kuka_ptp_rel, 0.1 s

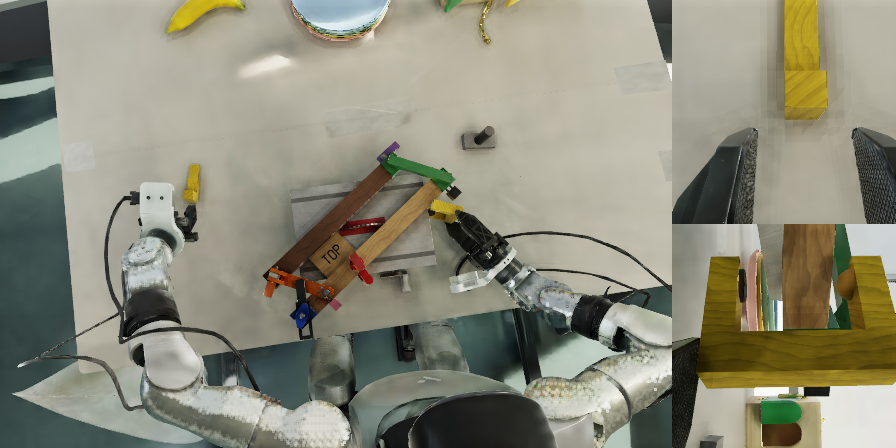R joints -39 -72 85 -11 -25 10 -50, 284 -114 72, 77 63 0, 0 0 100, 69. L joints -71 79 -101 39 -101 12 -25, 355 350 54, 64 -9 -76, -13 -99 1, 33. Camera 176 101 833, 16 -2 -99, -10 -99 0

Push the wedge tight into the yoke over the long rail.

R: PTP_REL {A1 -0.28, A2 0.88, A3 -0.06, A4 -0.28, A5 0.01, A6 0.85, A7 0.80}
R: GRIP(27.8)
L: GRIP(34.4)
